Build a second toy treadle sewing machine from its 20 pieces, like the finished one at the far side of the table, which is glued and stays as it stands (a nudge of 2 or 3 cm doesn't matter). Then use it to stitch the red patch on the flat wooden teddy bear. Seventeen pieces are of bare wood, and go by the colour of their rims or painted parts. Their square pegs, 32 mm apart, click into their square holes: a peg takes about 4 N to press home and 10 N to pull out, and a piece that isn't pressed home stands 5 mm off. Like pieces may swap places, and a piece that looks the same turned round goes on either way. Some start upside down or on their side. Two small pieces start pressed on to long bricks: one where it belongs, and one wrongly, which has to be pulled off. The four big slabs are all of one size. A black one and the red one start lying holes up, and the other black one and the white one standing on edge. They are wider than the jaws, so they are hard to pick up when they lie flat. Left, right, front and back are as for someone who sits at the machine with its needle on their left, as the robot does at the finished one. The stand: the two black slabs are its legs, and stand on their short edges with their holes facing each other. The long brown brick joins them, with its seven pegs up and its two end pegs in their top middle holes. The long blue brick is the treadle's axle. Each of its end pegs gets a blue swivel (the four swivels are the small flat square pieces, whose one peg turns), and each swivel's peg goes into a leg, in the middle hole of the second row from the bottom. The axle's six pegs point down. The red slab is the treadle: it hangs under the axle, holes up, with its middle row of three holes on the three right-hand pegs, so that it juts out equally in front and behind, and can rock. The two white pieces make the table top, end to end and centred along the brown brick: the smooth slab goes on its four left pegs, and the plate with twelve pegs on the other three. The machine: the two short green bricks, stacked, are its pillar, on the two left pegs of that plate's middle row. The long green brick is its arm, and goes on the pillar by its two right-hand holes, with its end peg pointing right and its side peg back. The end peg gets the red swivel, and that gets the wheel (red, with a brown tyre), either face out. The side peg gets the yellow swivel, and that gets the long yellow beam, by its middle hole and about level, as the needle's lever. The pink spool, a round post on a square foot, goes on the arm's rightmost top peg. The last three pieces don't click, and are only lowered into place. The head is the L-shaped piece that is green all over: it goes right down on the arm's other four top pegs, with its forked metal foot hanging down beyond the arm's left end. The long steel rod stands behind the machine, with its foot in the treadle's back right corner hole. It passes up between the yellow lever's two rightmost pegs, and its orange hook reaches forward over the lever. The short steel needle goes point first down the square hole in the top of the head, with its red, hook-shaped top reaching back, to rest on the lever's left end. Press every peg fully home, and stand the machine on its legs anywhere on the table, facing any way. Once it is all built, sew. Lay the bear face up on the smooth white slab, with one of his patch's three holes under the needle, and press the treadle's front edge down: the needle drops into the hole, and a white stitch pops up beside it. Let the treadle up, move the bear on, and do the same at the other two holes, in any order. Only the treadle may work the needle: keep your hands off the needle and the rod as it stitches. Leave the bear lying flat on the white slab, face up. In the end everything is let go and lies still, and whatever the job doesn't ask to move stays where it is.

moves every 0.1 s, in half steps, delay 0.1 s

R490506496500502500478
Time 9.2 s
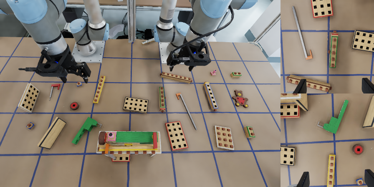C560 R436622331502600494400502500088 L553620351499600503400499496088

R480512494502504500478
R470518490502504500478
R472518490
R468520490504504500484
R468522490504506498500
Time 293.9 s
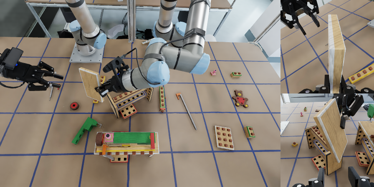C560 R418624334587550501502500400043 L459626329423560521546530584017

L544522506488524506490
L544520506488524508490
L540518506490522506490
L540518508490524508490
L542516510490524510490
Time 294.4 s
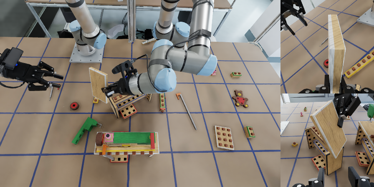C560 R418624334587550501502500400043 L466629330424559526554537575017

L544516510490524510490
L546514512490524512490
L538512510490520510490
L538510512490522512490
L538508512490522514490
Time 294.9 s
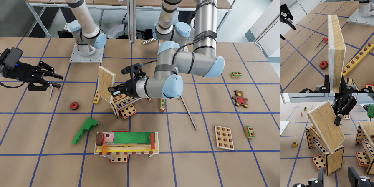C560 R418624334587550501502500400043 L472631332424556532561544566017

L540508514490522516490
L544508516490524516490
L534506512492518514490
L534506514490518516490
L536506514490518518490
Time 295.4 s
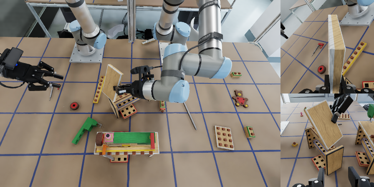C560 R418624334587550501502500400043 L478631334424553538564551557017

L538506516490520520490
L540506516490520520490
L542504518488520522490
L540504520488520524490
L540504520488520526490
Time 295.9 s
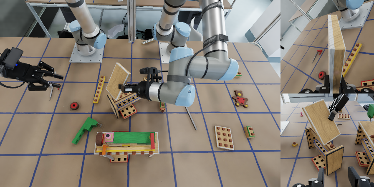C560 R418624334587550501502500400043 L484631337423547543563562546017

L536504518488518524490
L534504516488516524490
L530504516488514524490
L528504514488512524490
L526504514490512522490
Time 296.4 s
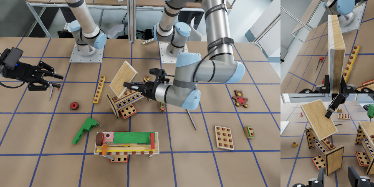C560 R418624334587550501502500400043 L489631339421540547559573536017

L524504512492510520490
L518504510494508516490
L516504508494508516490
L514504508494506516490
L514504508492506516490
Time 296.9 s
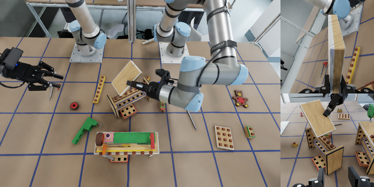C560 R418624334587550501502500400043 L493632341420534549553579530017

L512504508492506516490
L512504508494504516490
L510504506494504514490
L510504506496504514490
L508504504496504512490
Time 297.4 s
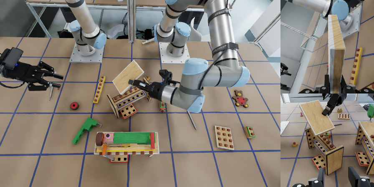C560 R418624334587550501502500400043 L494631342419530550547584526017

L506504504496504510490
L506504502496502510490
L506502502496502510490
L506502502496502510490
L506504504496502512490
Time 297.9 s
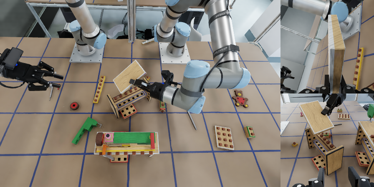C560 R418624334587550501502500400043 L495631343418527551543588523017

L506504504496502512490
L506504504496502512490
L506504504496502512490
L506504504496502512490
L506504504494502512490
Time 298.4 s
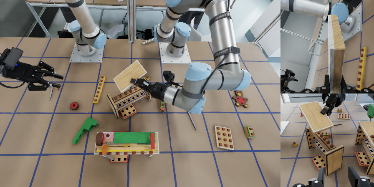C560 R418624334587550501502500400043 L496631344417523551537591520017

L506504504496502512490
L504504502496502508490
L504504502498500506490
L502504500
hold
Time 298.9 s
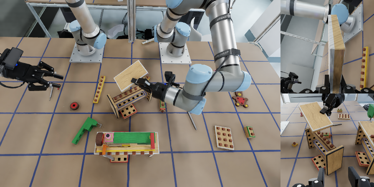C560 R418624334587550501502500400043 L497631344417521551533593517017

hold
hold
L506500504494502514490
L510498508486502528490
L516492508478500542490
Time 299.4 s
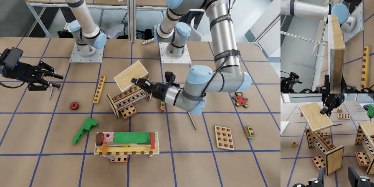C560 R418624334587550501502500400043 L498632345416518551530594516017

L518488508474498550490
L524496506474496548490
L528506506474494544490
L526512504480494536490
L526522504486496524490
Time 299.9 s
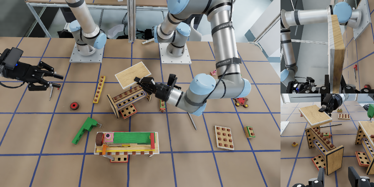C560 R418624334587550501502500400043 L501631346413504548506600504017

L524530504492498516490
L524536504496498508490
L524540504
L524542504
L524544504
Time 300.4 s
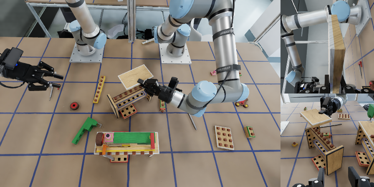C560 R418624334587550501502500400043 L505636346412499547500600501017

L524544504
L522540504
L520542504
L516544504
L514546504
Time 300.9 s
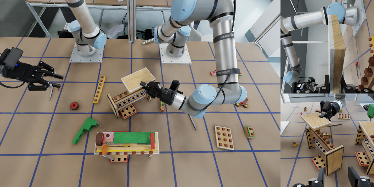C560 R418624334587550501502500400043 L508643346412499547500600500017

L512546502
L512548502
L512548502
L512548502
L512544502
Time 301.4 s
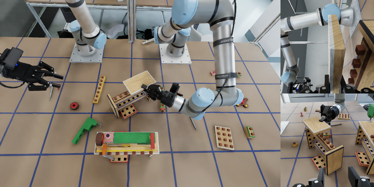C560 R418624334587550501502500400043 L509649347412499547500600500017

L508532502
L506520502
R490494500 L502512502
R480488500 L502506502
R470482500
